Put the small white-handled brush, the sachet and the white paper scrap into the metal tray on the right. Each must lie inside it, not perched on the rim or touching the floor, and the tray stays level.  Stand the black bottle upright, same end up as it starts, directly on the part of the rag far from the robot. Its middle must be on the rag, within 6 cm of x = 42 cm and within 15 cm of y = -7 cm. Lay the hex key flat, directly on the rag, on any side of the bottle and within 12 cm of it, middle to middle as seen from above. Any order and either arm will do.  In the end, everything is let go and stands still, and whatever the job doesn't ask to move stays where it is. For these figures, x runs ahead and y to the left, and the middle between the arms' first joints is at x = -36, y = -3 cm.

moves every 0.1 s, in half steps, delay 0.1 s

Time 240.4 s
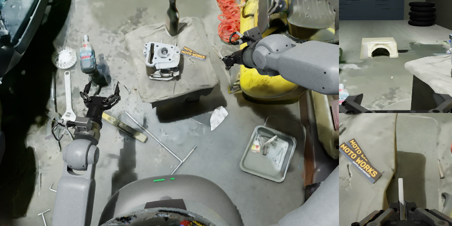C571 R555716380476587543590503544007e605588289 L444714360509528596600498491097e429706198

R544538447496508500494e546522474
R540542447494508500494e544526475
R538544449494508500494
R536548449494508498494
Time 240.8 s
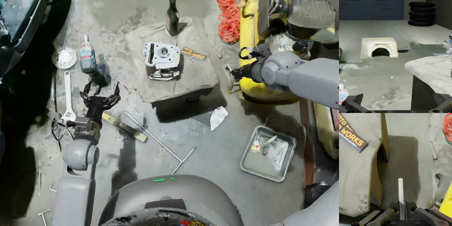C571 R564723370479588543592503539007e613591285 L444714360509528596600498491097e429706198

R540550449494508498494
R540552451492508499494
R542552453492508499494e529532484
R542554457494508500494e531536482
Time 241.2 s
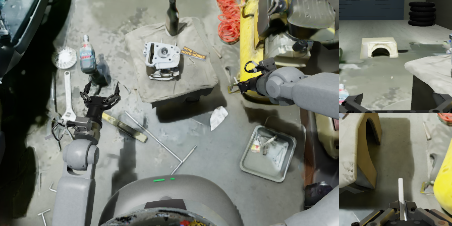C571 R572732361482590540594503534007e617595282 L444714360509528596600498491097e429706198

R540552457494508500494
R541550461496508500494
R543552461496508500494
R545556459496508500494
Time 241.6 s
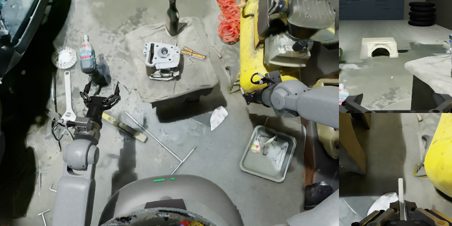C571 R580742354484591538596504529007e622601280 L444714360509528596600498491097e429706198

R549554464496508500494
R551552466496508500494e526538480
R551552470498508500494e528540478
R549550470498510502494
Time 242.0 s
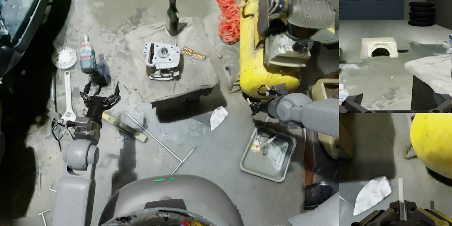C571 R588751348486592537597504525007e625606278 L444714360509528596600498491097e429706198

R550548472498508502494
R552548472500508500494
R555550468500508500494
R555550464498508500494
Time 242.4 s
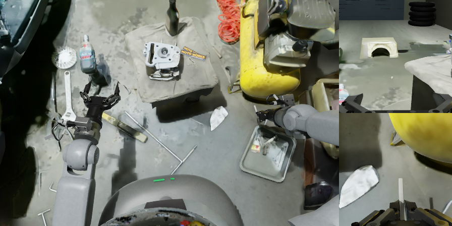C571 R598762342487592538598506519007e629613275 L444714360509528596600498491097e429706198

R557548466498508500494
R555546466500508500494e518534477
R557546466500508498494e518536473
R557542466500508498494
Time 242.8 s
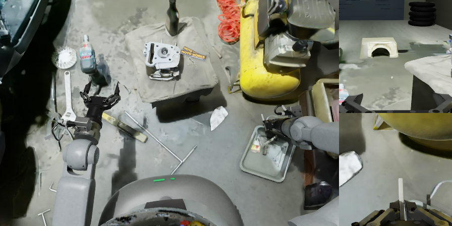C571 R608771335489592538599506514007e631619273 L444714360509528596600498491097e429706198

R555540470502506498494
R555540466502506498494
R555542462500506498494
R555540462500506498494
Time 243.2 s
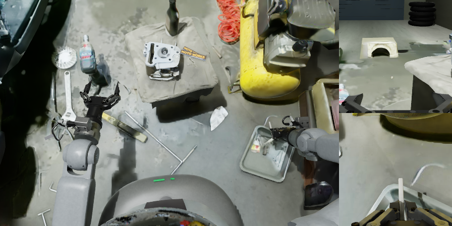C571 R618780328491592539599505510007e633625270 L444714360509528596600498491097e429706198

R555540464500506498494e509532483
R555542464500506498494e507534485
R555542466502508498494
R551544468502508496494
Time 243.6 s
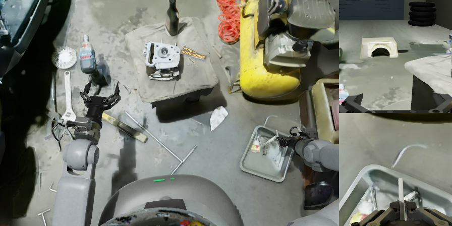C571 R629788321494592540600504506007e634631268 L444714360509528596600498491097e429706198

R545548465502506496494
R525530482
R519532489500502496494
R514536495502504496494
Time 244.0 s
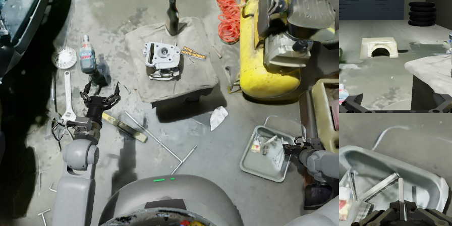C571 R636796315497591541600502502007e633638269 L444714360509528596600498491097e429706198

R513540487500504496494e492540501
R510524495e498524496
R504520502
R500522504
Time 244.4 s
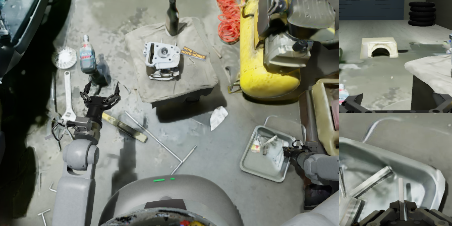C571 R638802313500591542600500499007e631644270 L444714360509528596600498491097e429706198

R498522500
R500518502
R500516500
R500516500
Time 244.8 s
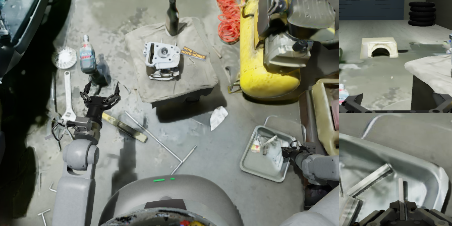C571 R638806313500591542600500500007e629647271 L444714360509528596600498491097e429706198

R500516502
R500516502
R500510502
hold
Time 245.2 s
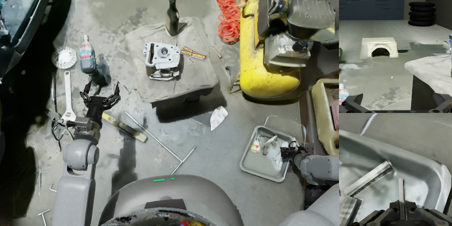C571 R638809314500591542600500500007e628650272 L444714360509528596600498491097e429706198

hold
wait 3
R500500498500500500514
R500500498500500500513
R500500498500500500510
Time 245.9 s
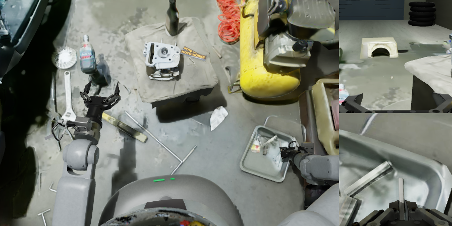C571 R638809314500591542600500500012e628651272 L444714360509528596600498491097e429706198

hold
hold
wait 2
R500462496
R501426492
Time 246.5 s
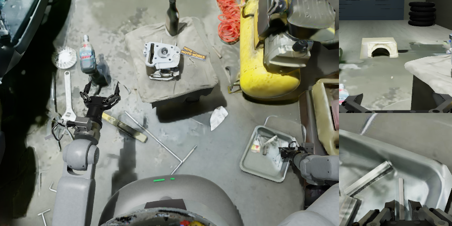C571 R638808314500591542600500500018e628649271 L444714360509528596600498491097e429706198

R501426490496492500540
R493446481490482499540
R479460490488474497540e518456475
R464470495486468495540e511464485
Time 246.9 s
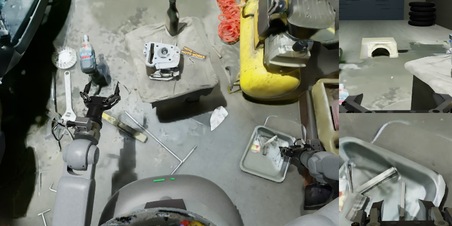C571 R637795312497593538599499510054e634637268 L444714360509528596600498491097e429706198

R446478502486466495537
R435484509488464495524
R427494508489462493509
R427498510491462491500
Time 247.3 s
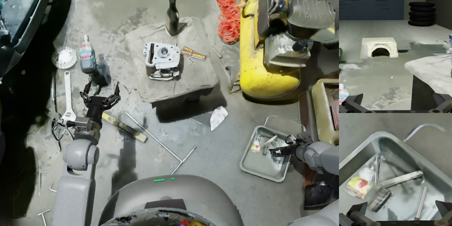C571 R628791312493595529595497532095e634631268 L444714360509528596600498491097e429706198

R426496516493460491500e481496533
R434496517493460491500e482498531
R442492525497464492500
R445490530497462490500
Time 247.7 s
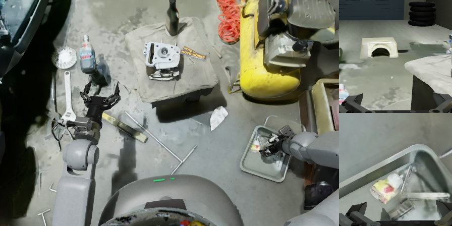C571 R614791315493598520580494560096e629630276 L444714360509528596600498491097e429706198

R450492522495462490500
R450494518493462487500
R449496510491462485500
R445496508491462485500e458498545
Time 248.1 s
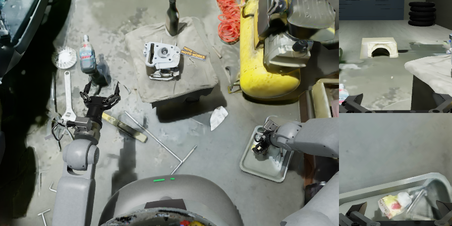C571 R604790318496599515561491579096e622629285 L444714360509528596600498491097e429706198

R443498506491462485500e457502543
R440500503491464485500
R436502501489464483500
R438502503489464483500
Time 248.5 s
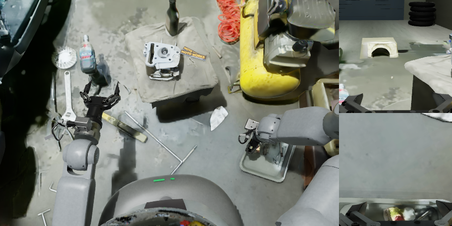C571 R594790319505600508538491592096e612628295 L444714360509528596600498491097e429706198

R439502509491462485500
R443504514493460487500
R450504520495460490500
R458502529497460492500
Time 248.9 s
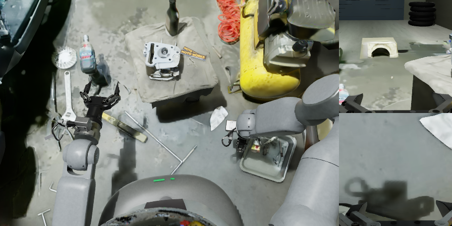C571 R582790321513599505511494599096e598629305 L444714360509528596600498491097e429706198

R467500540498458496500
R468498548498458500500e436490525
R477496556498460504500e448488520
R481496561498460506500
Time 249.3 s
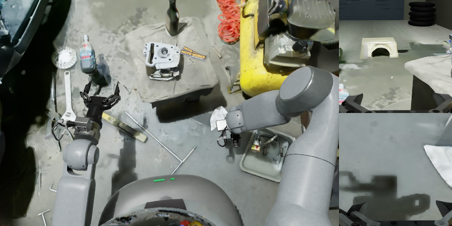C571 R574791327511599506481497598096e586629310 L444714360509528596600498491097e429706198

R491496565498462506500
R491494569496464506500
R492494572495464508500
R494496572495464508500e500516500
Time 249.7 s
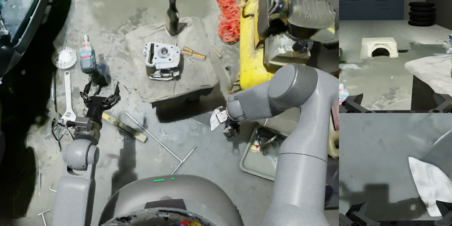C571 R570790339503600503455498589096e580628312 L444714360509528596600498491097e429706198

R503498544498478504500e510516497
R499496544498486506500
R495498538494480506500
R498496548498480504500
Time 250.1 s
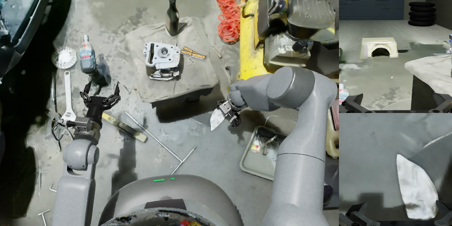C571 R569790347498600499440500580096e579631312 L444714360509528596600498491097e429706198

R497498536500486502500
R502498526498488502500e506518496
R500500520496490502500e508518497
R498498526500494502500
